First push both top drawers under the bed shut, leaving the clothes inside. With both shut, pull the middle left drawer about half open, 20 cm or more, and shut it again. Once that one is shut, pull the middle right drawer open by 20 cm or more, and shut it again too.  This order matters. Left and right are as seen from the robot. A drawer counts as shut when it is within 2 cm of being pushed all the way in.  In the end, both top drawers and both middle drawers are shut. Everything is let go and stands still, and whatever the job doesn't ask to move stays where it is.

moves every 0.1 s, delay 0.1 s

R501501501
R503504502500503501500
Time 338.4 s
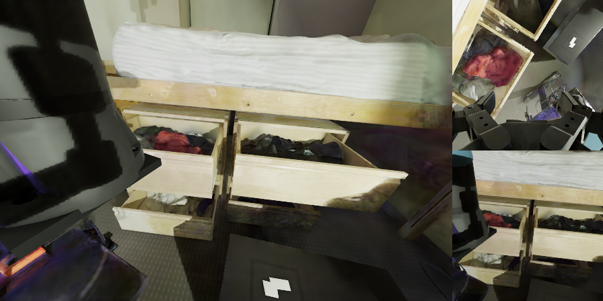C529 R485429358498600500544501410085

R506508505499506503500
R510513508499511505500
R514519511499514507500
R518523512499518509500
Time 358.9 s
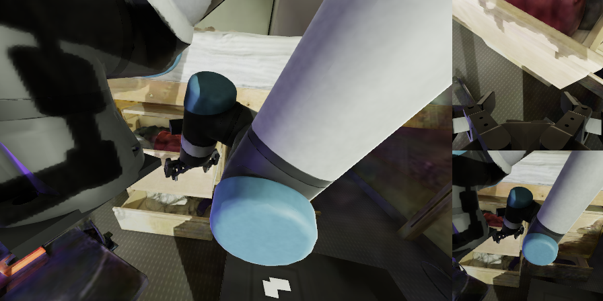C529 R476572336476588541587500549085

hold
hold
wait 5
R499505503
R497510507501501500500
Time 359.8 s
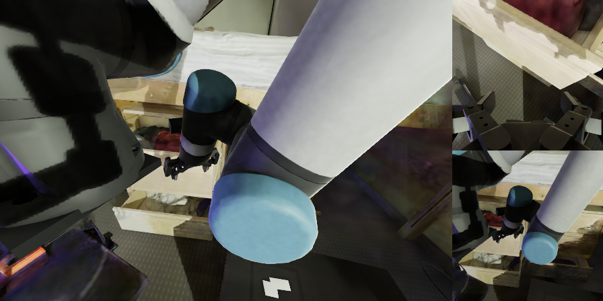C529 R476571336477588541587500549085

R496513510501502501500
R496513510502503501500
R497514510502502501500
R496515510502502501500
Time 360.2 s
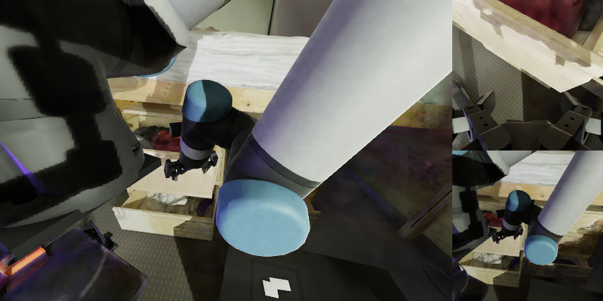C529 R474575339477587543588500547085

R498510507
R497510507501502501500
R497511508
R496514510501502500500
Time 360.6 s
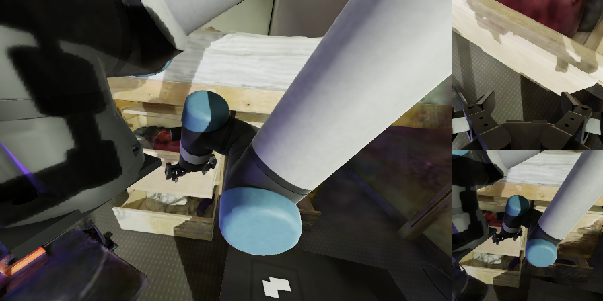C529 R474579342477586545589500546085

R497514510502502500500
R496514510502502501500
R496515511502502501500
R497510507
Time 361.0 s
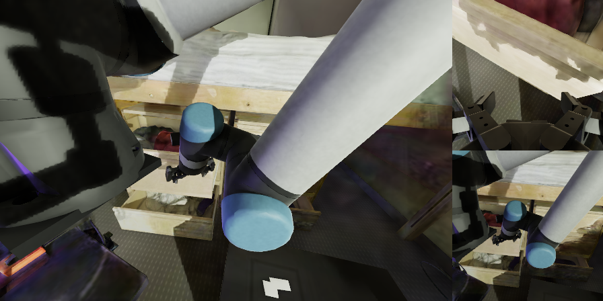C529 R472584345478585547590500543085

R498508506
R498507506501501501500
R498507508501502501500
R499505507501503501500
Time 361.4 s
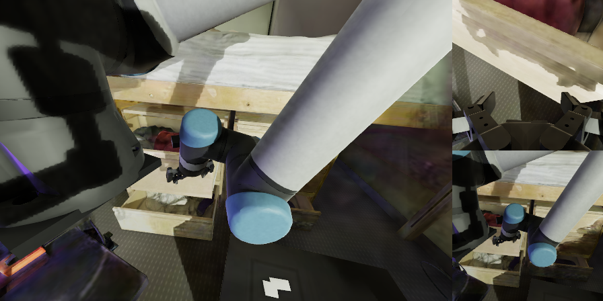C529 R472586347478585548591500542085

R499503507501503500500
R500502507501504500500
R500502508501504500500
R500502508500504501500
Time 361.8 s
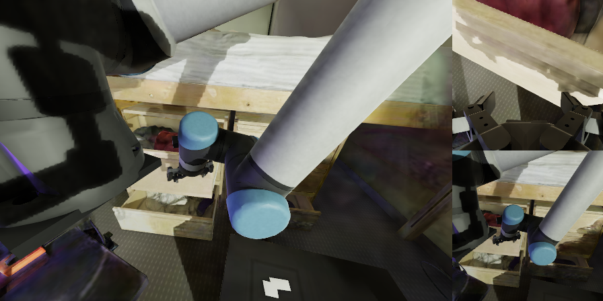C529 R472587350480584550593500538085

R500502509501503500500
R501502510501504500500
R501503512502505500500
R501503514501506500500
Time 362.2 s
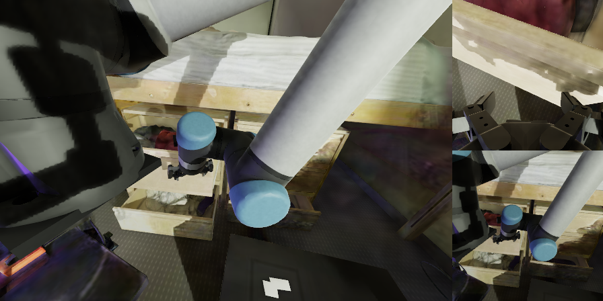C529 R472588353482584551594500533085

R501503516501507500500
R501503517501507500500
R501502512502505500500
R501502512502505500500
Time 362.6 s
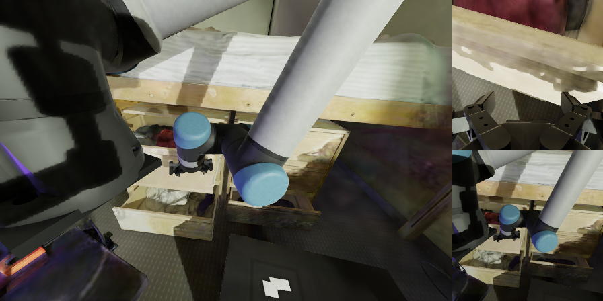C529 R472589358486583554597501525085

R502503513502506500500
R501504518501507500500
R501503518502507500500
R501502516502506500500
